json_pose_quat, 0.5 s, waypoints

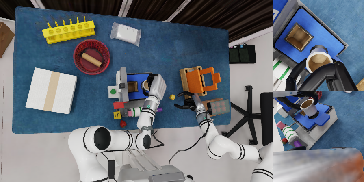R 361 -176 109, 25 79 -56, 73 -53 -43, 56, tips -14 89 128, -29 135 148, -26 72 85, -38 80 64, -56 81 57. L 432 -14 124, -1 0 -100, 72 -70 0, 47, tips 26 92 117, 48 135 138, 41 79 83, 54 82 67, 68 86 54. Camera 348 258 949, 6 -25 -97, 0 -97 25
{"right": {"position": [0.361, -0.176, 0.109], "rotation": [0.369, -0.825, -0.314, -0.290], "gripper": 0.056, "thumb": [-0.014, 0.089, 0.128], "index": [-0.029, 0.135, 0.148], "middle": [-0.026, 0.072, 0.085], "ring": [-0.038, 0.080, 0.064], "little": [-0.056, 0.081, 0.057]}, "left": {"position": [0.432, -0.014, 0.124], "rotation": [0.000, 0.921, 0.390, -0.003], "gripper": 0.047, "thumb": [0.026, 0.092, 0.117], "index": [0.048, 0.135, 0.138], "middle": [0.041, 0.079, 0.083], "ring": [0.054, 0.082, 0.067], "little": [0.068, 0.086, 0.054]}}

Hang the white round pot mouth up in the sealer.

{"right": {"position": [0.377, -0.199, 0.063], "rotation": [0.127, -0.843, -0.470, -0.226], "gripper": 0.053}, "left": {"position": [0.432, -0.013, 0.124], "gripper": 0.025, "thumb": [0.026, 0.092, 0.118]}}
